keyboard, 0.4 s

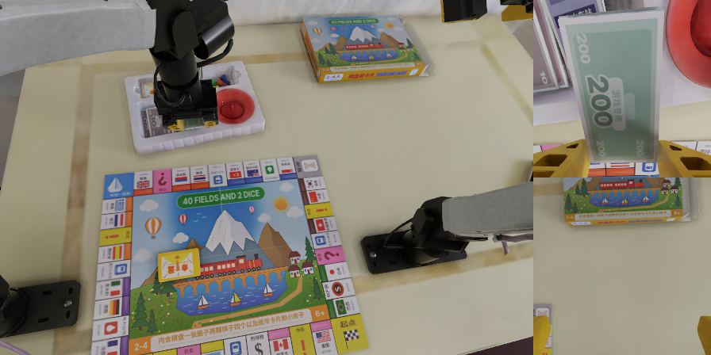R 344 257 417, -6 89 46, 99 -2 15, 94. L -95 480 352, 3 100 7, 99 -4 16, 40. Camera 558, 9 89 45, 100 -10 0

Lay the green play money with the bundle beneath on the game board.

L> d50 f1 s105 k1 e27 j2 x5
